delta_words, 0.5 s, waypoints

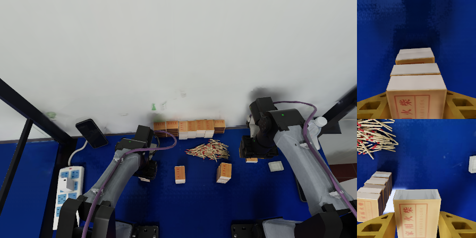R 249 686 228, 0 100 -1, 100 0 -3, 36. L -133 792 192, -1 100 -1, 98 0 -20, 36. Camera 846, 0 88 47, 100 1 0

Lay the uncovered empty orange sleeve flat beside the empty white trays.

R right 53 down 41 away 5 tipaway 2 close 5 L down 6 tipaway 1 ccw 1 close 4
